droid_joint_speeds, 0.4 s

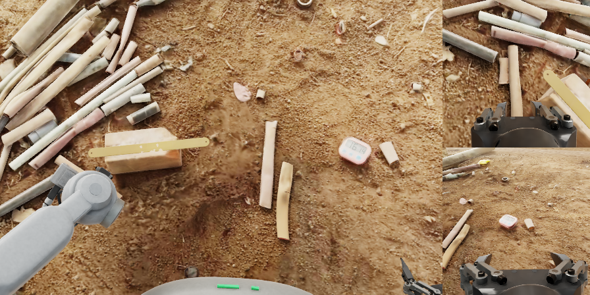R joints -108 77 57 114 9 -15 -32, 289 -354 215, 77 18 -61, 23 -97 1, 97. L joints 54 -43 12 -91 -115 -14 -59, 397 362 75, 30 24 -92, 87 -47 16, 39. Camera 125 35 1239, 32 3 -95, 11 -99 0

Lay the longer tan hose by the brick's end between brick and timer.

[0.00, 0.00, 0.00, 0.00, 0.00, 0.00, 0.00, 0.00, -0.02, -0.03, 0.00, 0.09, 0.00, 0.04, 0.04, 0.57]
